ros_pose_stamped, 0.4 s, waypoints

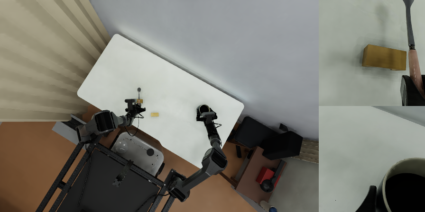R 507 -268 69, 67 49 -56, 59 -81 -1, 86. L 305 157 72, 58 7 -81, 48 -83 28, 11. Camera 277 -26 1189, 8 5 -100, 50 -87 0
right_pose: {position: {x: 0.5073, y: -0.2682, z: 0.0691}, orientation: {x: -0.842, y: -0.269, z: -0.443, w: 0.149}}
right_gripper: {position: 0.0865}
left_pose: {position: {x: 0.3052, y: 0.1571, z: 0.0723}, orientation: {x: 0.907, y: 0.286, z: 0.303, w: 0.059}}
left_gripper: {position: 0.0111}

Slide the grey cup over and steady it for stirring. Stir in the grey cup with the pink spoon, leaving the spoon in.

right_pose: {position: {x: 0.4914, y: -0.2158, z: 0.0937}, orientation: {x: -0.818, y: -0.309, z: -0.453, w: 0.174}}
right_gripper: {position: 0.0718}
left_pose: {position: {x: 0.3182, y: 0.1401, z: 0.1040}, orientation: {x: 0.875, y: 0.409, z: 0.216, w: 0.139}}
left_gripper: {position: 0.0000}
